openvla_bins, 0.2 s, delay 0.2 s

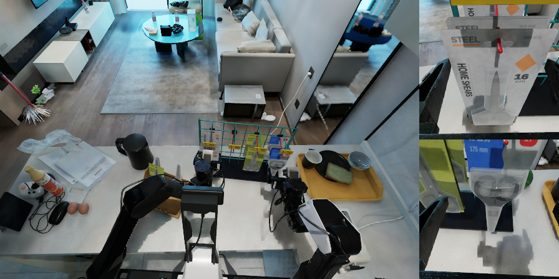R 309 141 882, 10 -54 84, 99 9 -6, 100. L -2 63 923, 10 -62 78, 99 10 -5, 87. Camera 1051, 1 -62 -79

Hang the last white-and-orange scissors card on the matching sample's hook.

128 128 128 128 128 128 254 129 125 131 128 128 128 119
